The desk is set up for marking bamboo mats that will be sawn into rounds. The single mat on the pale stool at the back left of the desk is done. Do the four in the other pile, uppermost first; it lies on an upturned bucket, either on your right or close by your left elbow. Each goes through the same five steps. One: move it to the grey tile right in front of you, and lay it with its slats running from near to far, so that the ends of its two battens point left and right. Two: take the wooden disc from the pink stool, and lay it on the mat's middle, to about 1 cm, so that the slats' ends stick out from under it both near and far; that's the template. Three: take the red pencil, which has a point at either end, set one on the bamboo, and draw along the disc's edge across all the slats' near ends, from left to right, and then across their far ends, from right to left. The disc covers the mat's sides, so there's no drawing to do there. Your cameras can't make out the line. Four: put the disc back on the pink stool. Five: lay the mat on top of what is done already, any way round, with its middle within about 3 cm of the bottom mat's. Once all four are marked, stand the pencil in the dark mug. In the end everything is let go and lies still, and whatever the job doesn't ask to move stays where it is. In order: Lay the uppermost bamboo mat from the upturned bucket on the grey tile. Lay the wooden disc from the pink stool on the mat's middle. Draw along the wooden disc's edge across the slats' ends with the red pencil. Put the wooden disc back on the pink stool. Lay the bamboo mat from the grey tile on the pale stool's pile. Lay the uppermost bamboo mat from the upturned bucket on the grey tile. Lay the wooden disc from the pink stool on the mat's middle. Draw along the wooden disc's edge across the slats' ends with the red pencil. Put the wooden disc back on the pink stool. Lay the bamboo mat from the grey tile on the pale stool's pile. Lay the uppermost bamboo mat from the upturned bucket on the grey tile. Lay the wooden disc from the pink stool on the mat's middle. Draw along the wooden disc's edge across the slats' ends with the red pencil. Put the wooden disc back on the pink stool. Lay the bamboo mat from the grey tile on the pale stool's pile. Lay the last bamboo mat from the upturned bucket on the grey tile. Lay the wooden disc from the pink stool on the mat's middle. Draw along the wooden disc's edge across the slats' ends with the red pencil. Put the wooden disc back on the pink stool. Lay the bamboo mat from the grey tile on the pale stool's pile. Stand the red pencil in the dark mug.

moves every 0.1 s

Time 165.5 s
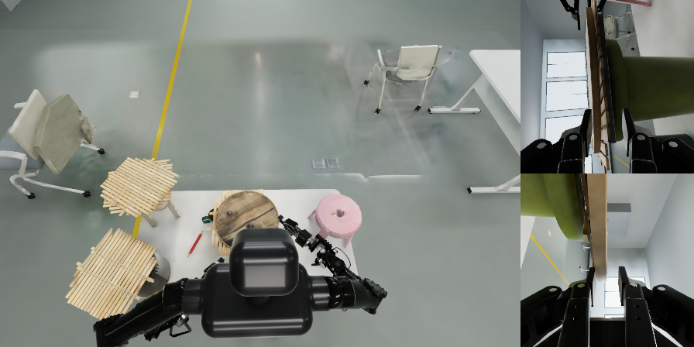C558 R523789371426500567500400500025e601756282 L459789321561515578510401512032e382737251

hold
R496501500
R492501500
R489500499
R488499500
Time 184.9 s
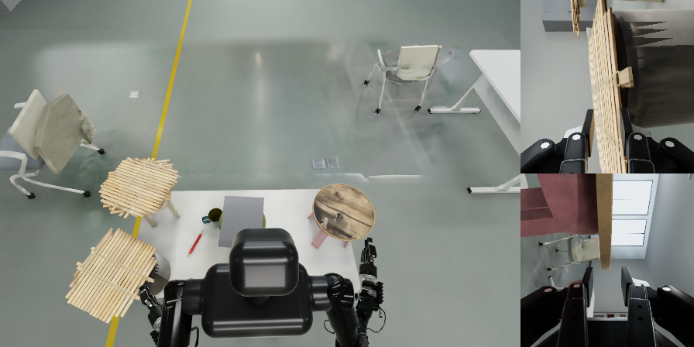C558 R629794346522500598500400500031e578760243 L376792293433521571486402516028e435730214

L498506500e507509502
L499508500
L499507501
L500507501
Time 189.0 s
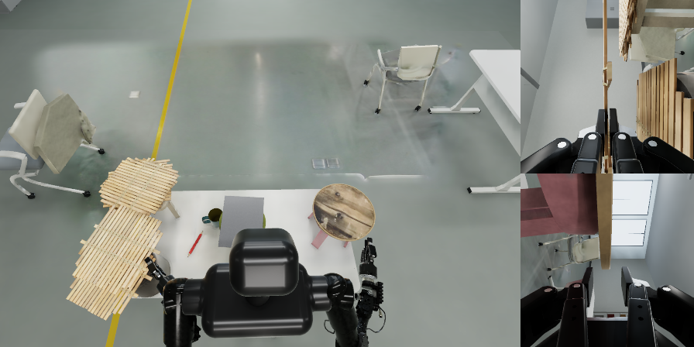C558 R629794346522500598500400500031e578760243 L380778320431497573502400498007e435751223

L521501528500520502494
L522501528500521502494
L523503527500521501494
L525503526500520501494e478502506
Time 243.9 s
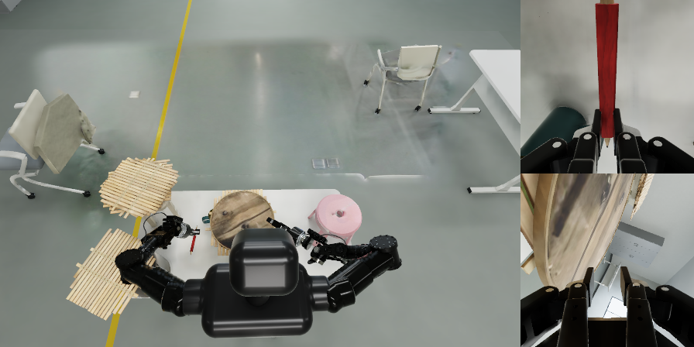C558 R510776363424526559461409490030e608723312 L415836365521596520598481488013e384739303

R503499500502502504500e503511491 L503523501504516509490
R503500500501502503500e503511490 L503522501504516509490
R505503499500503503500 L503522501504517510490
R504501500500503503500 L504521502503512507490
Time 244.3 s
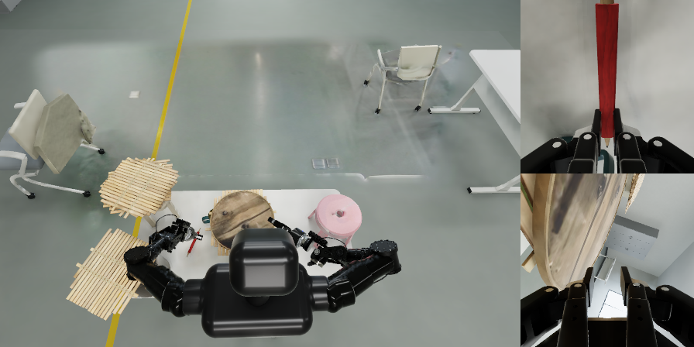C558 R512775363425522562464407490030e609726309 L415845364513597521594495467013e388742306

R503500500501502502500 L504519502501507503490
R501499500 L502516501501505502490
R501499500501501502500e502508492 L501513501501504502490
Re502509491 L501507500
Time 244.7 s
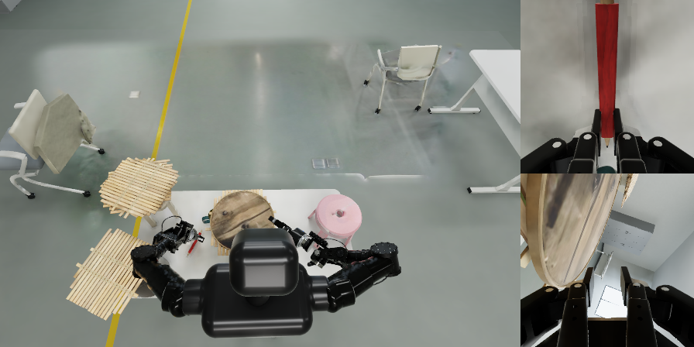C558 R512774364425519564467406489030e609728308 L415851365511597522591499460013e391746309

R502504498 L501507499
R501502499500501501500 L500508499
R502499500501501502500 L500509498
L500508499
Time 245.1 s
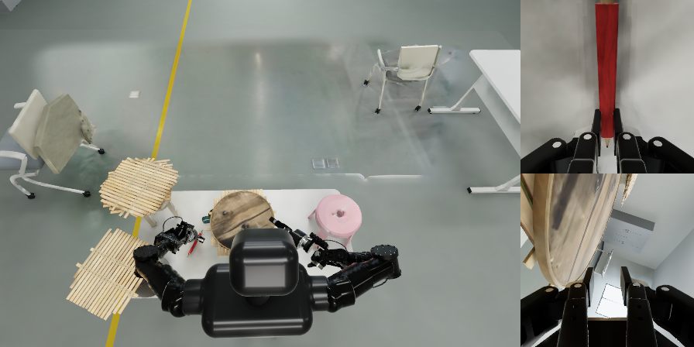C558 R513775364426518565468406489030e610730306 L415854365511597522591499459013e393747309

R501500500500501502500e501507492 L501507499
R502500501500502503500e502509489 L501504499500500501520
R504503499500502503500 L500502498500500500520
R502501499 L500501498500500500516
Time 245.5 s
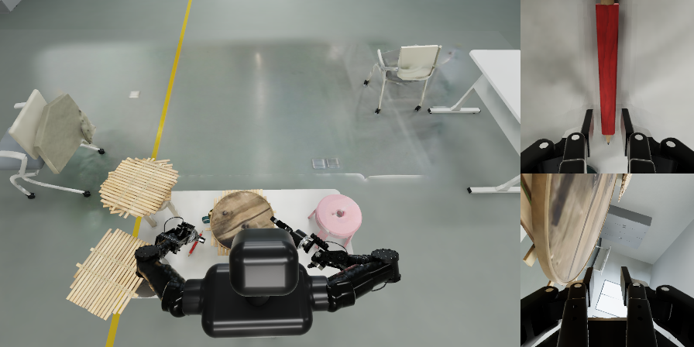C558 R514775364427515566471405489030e610732304 L416855365510597522591499459030e394748309

hold
hold
hold
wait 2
R502500501500501502500
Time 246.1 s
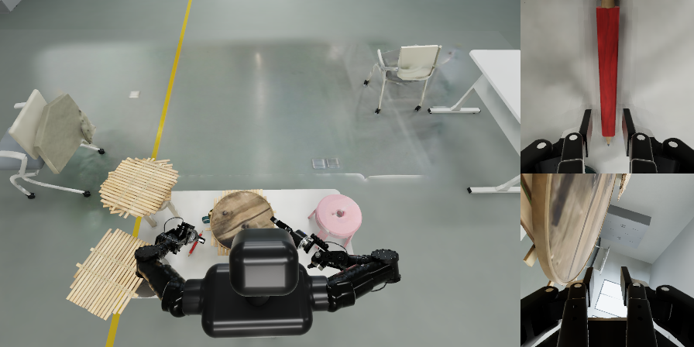C558 R514775364427514567472405489030e610732303 L416855365510597522591500460032e393748309

R504500501500502503500 L500501500
R506502501500503503500
R506501502500503503500
R506502502500502504500e501509489 L499488497
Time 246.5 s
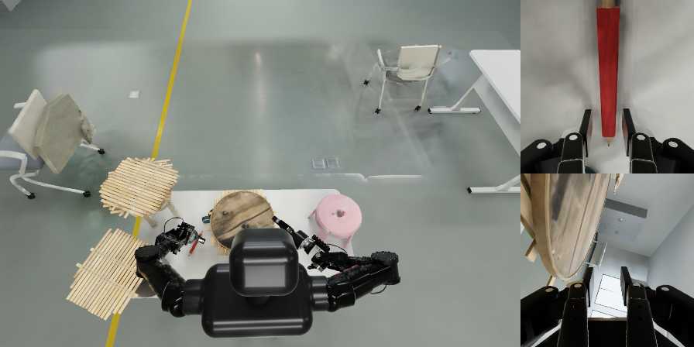C558 R516774365428510569476404489030e610734302 L416854364510597522591499459032e393747308

R506503502500502504500e501511487 L498477494
R507508500498502504500 L499473488501496493500
R506506501499501504500 L503475483503493487500
R506505503499501503500 L503480473503492485500
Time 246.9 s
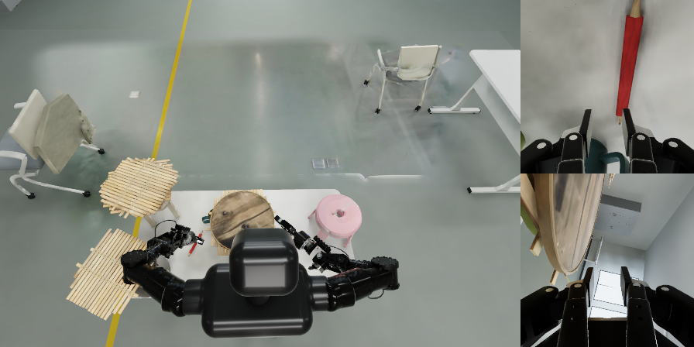C558 R519776366429506570481402490030e610737298 L419844359521594526593489465032e385741301

R505506503499501503500 L506483469503491484500
R505505502499501504500e499510488 L506483468502490484500
R505506502499500504500e499511487 L507483468502490483500
R505510500497500503500 L507482469503491484500
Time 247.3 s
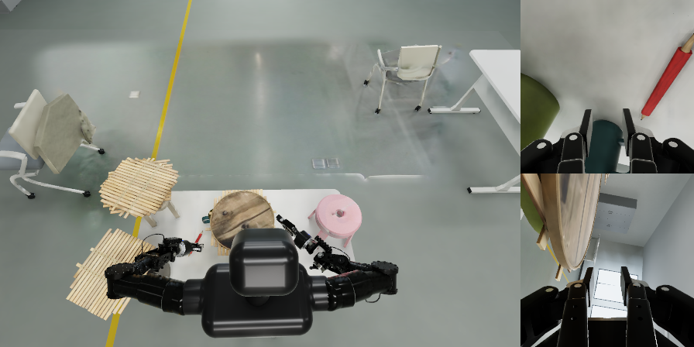C558 R520777367429503571486401491030e610740295 L423837350538586534592470475032e378736291

R504508502498500503500 L507482467502491485500
R504506503498500503500 L508481468502491485500
R504507503498500503500 L508481469502491485500
R503506503498500503500e497509490 L510481469501491485500
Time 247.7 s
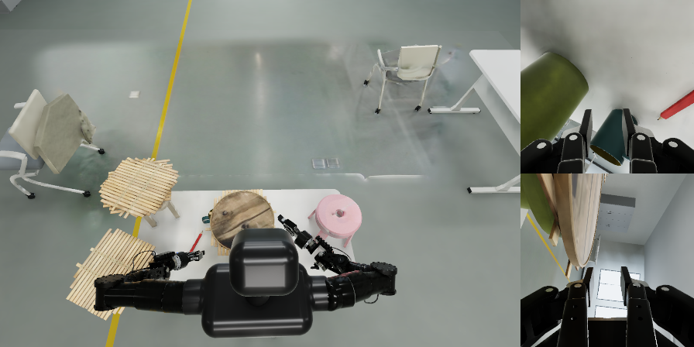C558 R522780369429502571490401493030e609742294 L428827337553572545584448485032e375730280

R503507503498500502500e497511489 L511481470501491486500
R502511501497500502500 L512480472501492486500
R502509502497499502500 L513479471500492486500
R501506503498499503500 L515479473500492487500
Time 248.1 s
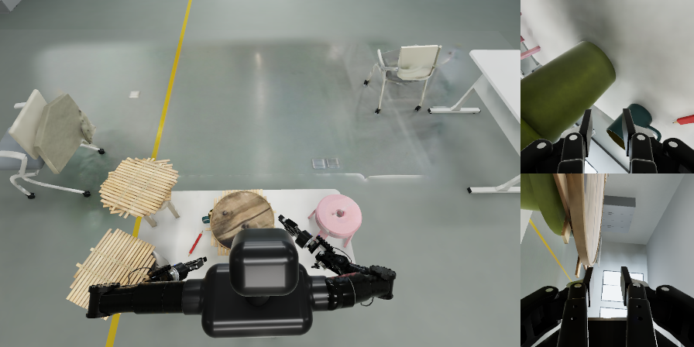C558 R523783369429502570493400497030e608745292 L434818328560559554573432493032e374726274

R501506503499499502500e495509494 L517479475499493487500
R500506503499499502500e494511492 L519477478498493487500
R500510501497499502500 L521477481498493487500
R499510501498498503500 L523476484497494486500
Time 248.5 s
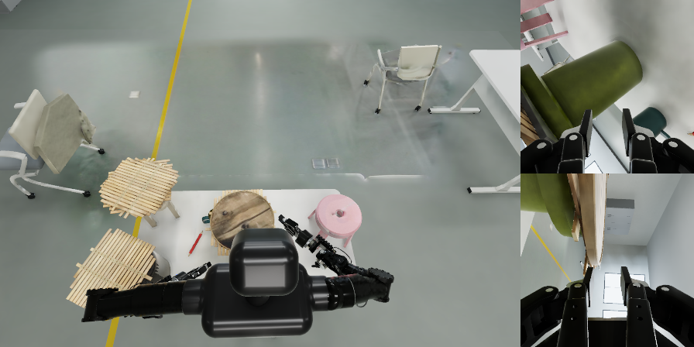C558 R523786370427502569496400498030e607747290 L441809321564549559561421500032e374724271

R499507503499498503500 L524475487497494486500
R498507503499499502500e493511495 L525474491497495485500
R498506502499499502500e492512492 L523476493496496485500
R499507499498499502500 L515484496497497490500e501502489
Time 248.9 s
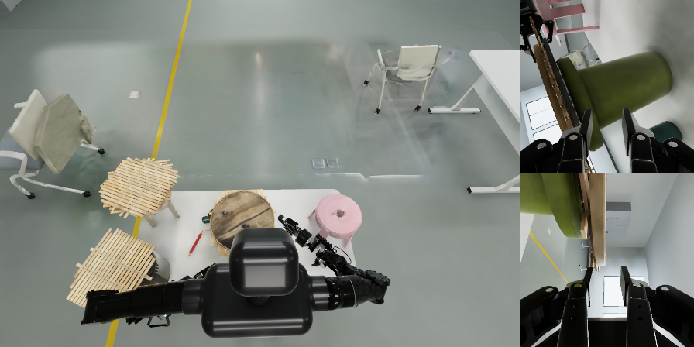C558 R523788371426500567500400499030e604751289 L451798318569537563542410507032e374725269

R499504499 L512487500498498490500e502504488
L512488499497497489500
Re496506492 L511487502498497490500
Re495507490 L510488502499498491500
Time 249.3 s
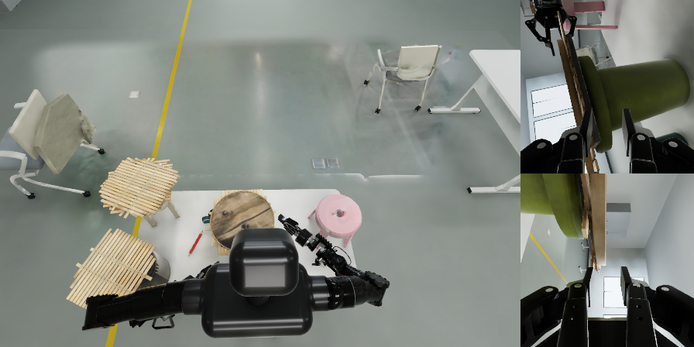C558 R523788372426500567500400499030e603753287 L455793318571529564529405511032e375726266

R499503498 L506493502499500495500
L504495503499500496500
R501498502 L503495506500499495500e502504493
R501499501 L504494506501499495500e503506491
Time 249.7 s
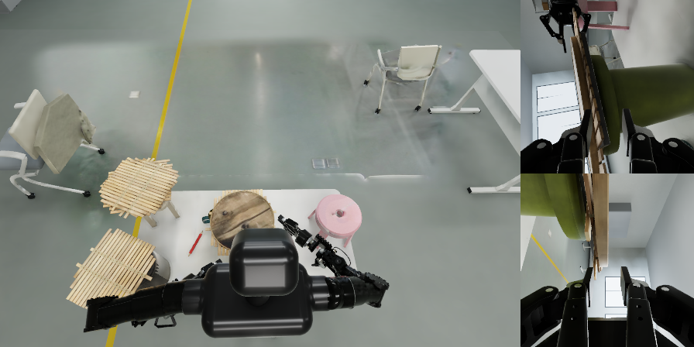C558 R523789371426500567500400500030e603753286 L457791320572525564522403512032e375728265

Re495507489 L504496502499499495500
Re494508488 L504495503499499495500
R499502499 L503495505500499495500
L502497504501500497500
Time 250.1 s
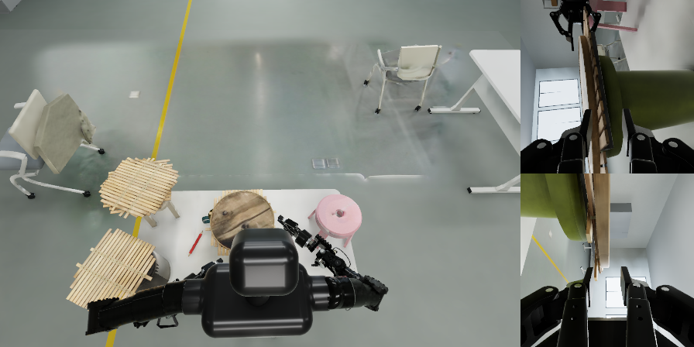C558 R523789371426500567500400501030e602755284 L458789320573521565516402514032e376729263

R501499501 L501498503e501502495
L500499502e501501495
hold
hold
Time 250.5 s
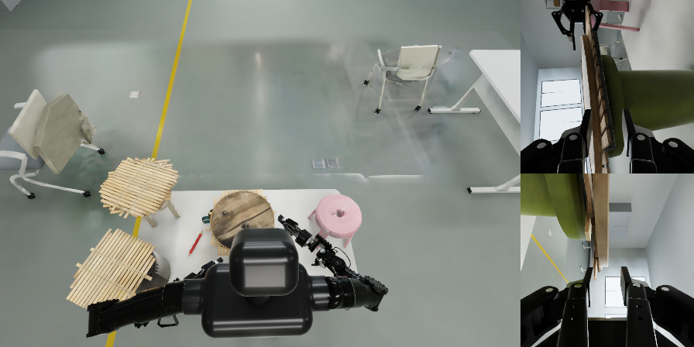C558 R523789371426500567500400500030e602755284 L458789321573520565515402513032e376730262

hold
hold
hold
R494500500
R487499500
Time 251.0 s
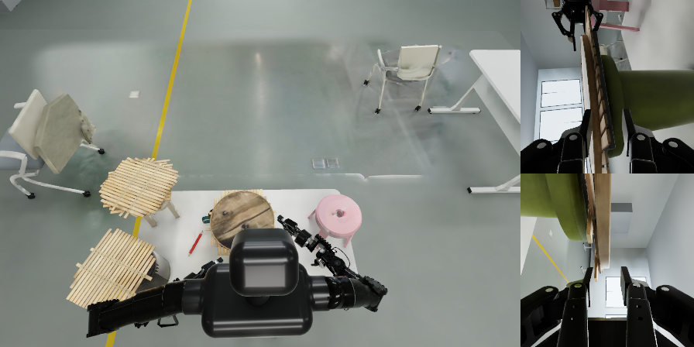C558 R522789371426501567500400501030e601756283 L458789321573520565515402513032e376730262

R484498500
R485498500
R491498501501500501470e493507497
R496498501501500501470e495505496
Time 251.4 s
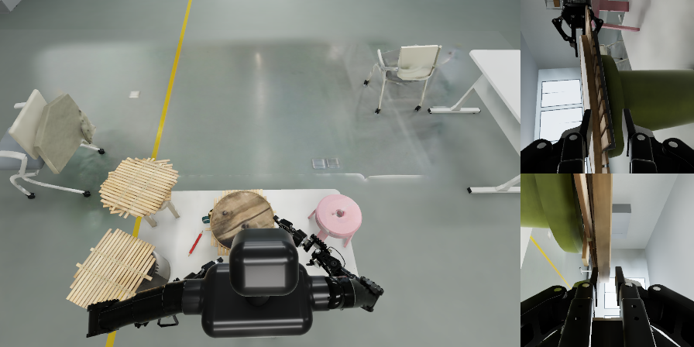C558 R517789371426500567500400500014e599758283 L458789321573520565515402513032e376730262

R500500500500501500481
R500500500500500500491
R500500500500500500491
R501499501500500500491
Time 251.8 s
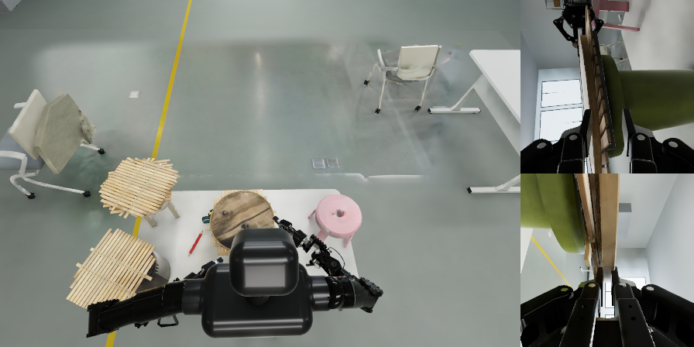C558 R517789371426500567500400500010e598759283 L458789321573520565515402513032e376730262

R505499501
R510499501
R513499501
R514500500
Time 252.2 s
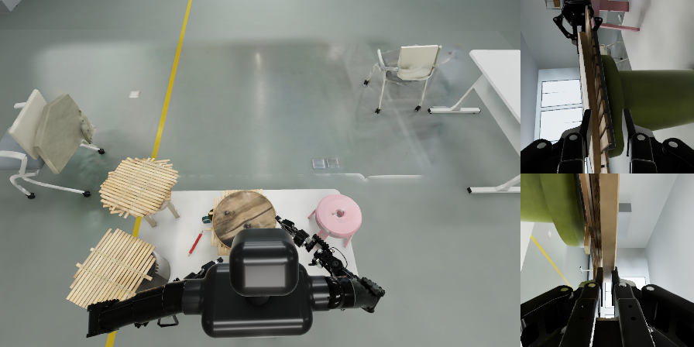C558 R520789371426500567500400500010e599758283 L458789321573520565515402513032e376730262

R509500500500500500517
R504500500500500500517e499501495
R501499500500500500514e498502495
hold
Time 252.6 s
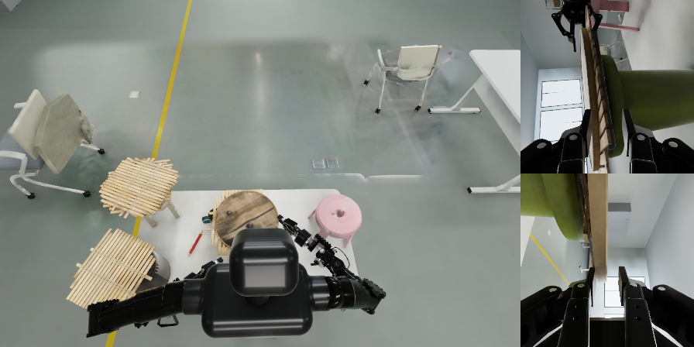C558 R522789372426500567500400500025e600757281 L458789321573520565515402513032e376730262

hold
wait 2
R492501499
R485501499
R489499500500500500474
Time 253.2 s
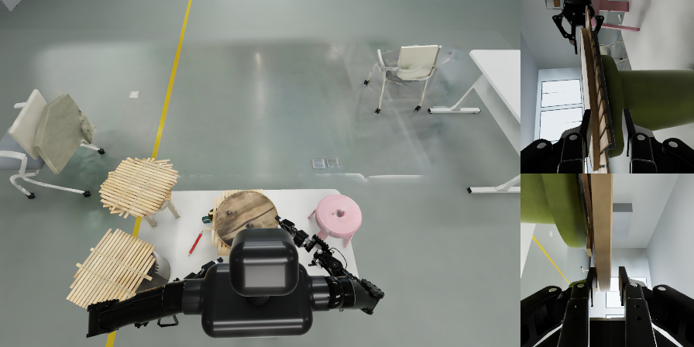C558 R519789371426501567500400501020e599758281 L458789321573520565515402513032e376730262

R496498501501500500474
R500498501501500500485
R500498501501500501490
R500498502501500501490
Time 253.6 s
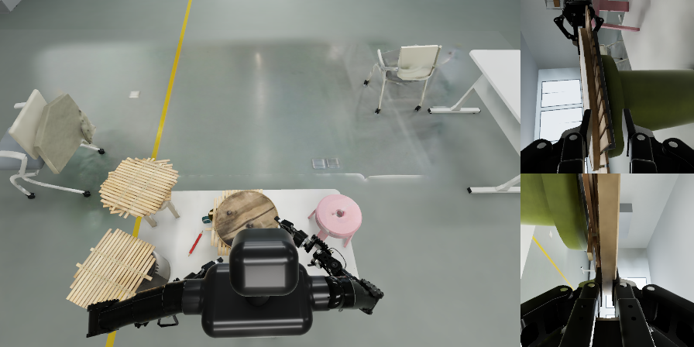C558 R518790371426500567500400501011e598759281 L458789321573520565515402513032e376730262

R499497502500500500490
R499488501
R500480501
R502478500
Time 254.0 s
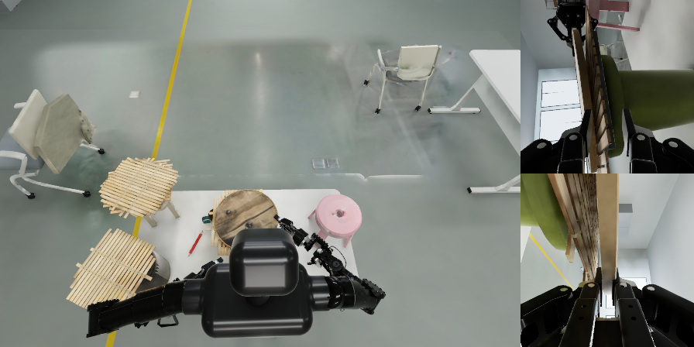C558 R518786371425501567500400501011e599758281 L458789321573520565515402513032e376730262

R502479500
R501487500
R501495500e499501496
hold
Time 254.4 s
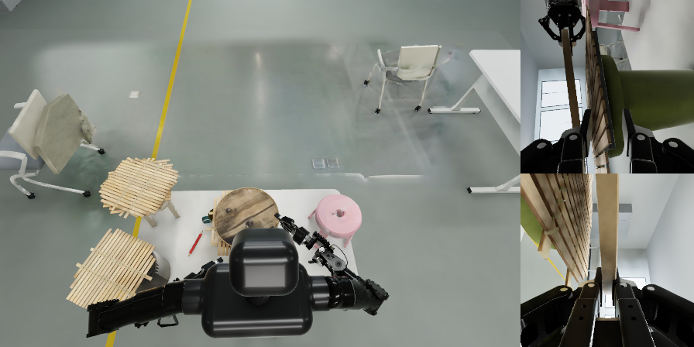C558 R518781371426501567499400500011e601756281 L458789321573520565515402513032e376730262

hold
hold
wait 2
R512499498501504502490
R524500497501507503490
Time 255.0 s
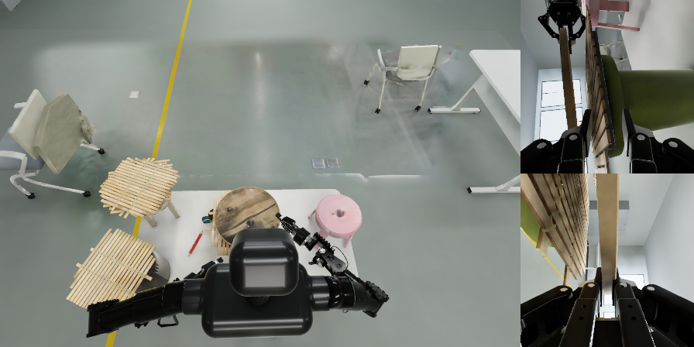C558 R521780371428498569502400500011e601756278 L458789321573520565515402513032e376730262

R533503495500510502490
R537504494499511501490
R538503493499511501490
R537503493500510500490
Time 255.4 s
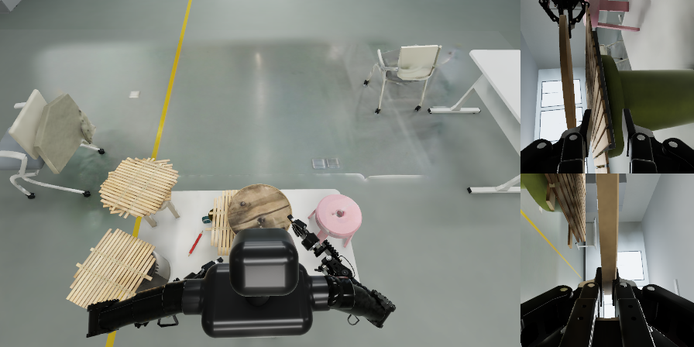C558 R535781369439497579505400499011e603752270 L458789321573520565515402513032e376730262

R537503493500510500490e499494475
R537504493500510500490e497495474
R535504491499511501490
R535504491499511500490
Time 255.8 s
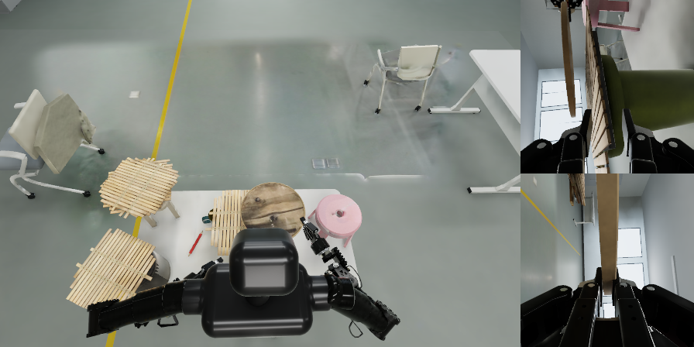C558 R549781367450496586505400499011e603750262 L458789321573520565515402513032e376730262

R536502492499511499490
R537503492499510499490e493496477
R537502492500510499490e489498476
R535505490499511500490
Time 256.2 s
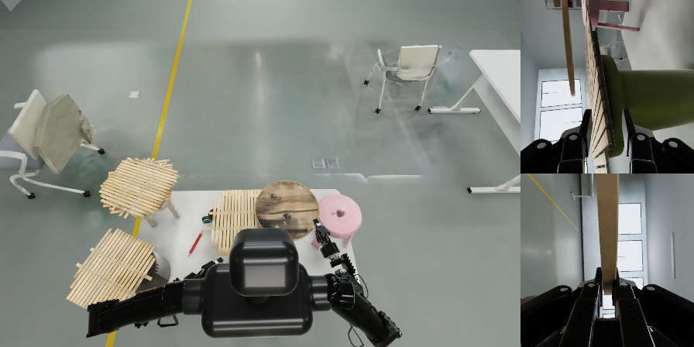C558 R566781364465497594504400498011e601748253 L458789321573520565515402513032e376730262

R535504490499510500490
R537502492500510500490
R537503492500511500490e484503481
R536503492499511500490e479506480
